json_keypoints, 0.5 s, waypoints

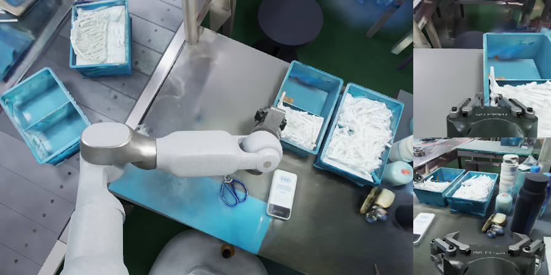R 308 -328 174, 80 25 -55, 29 -96 -2, 102. L 616 99 68, 71 1 -70, 1 -100 0, 21. Camera 207 144 990, 24 11 -97, 44 -90 0
{"right": {"points": [213.0, -358.3, 240.0, 290.7, -269.5, 175.3, 326.1, -386.0, 172.6]}, "left": {"points": [531.1, 98.6, 152.3, 616.7, 78.9, 68.0, 616.2, 120.0, 67.9]}}

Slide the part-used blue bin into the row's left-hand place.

{"left": {"points": [532.5, 98.5, 150.0, 617.6, 90.2, 65.1, 617.2, 110.2, 65.1]}}
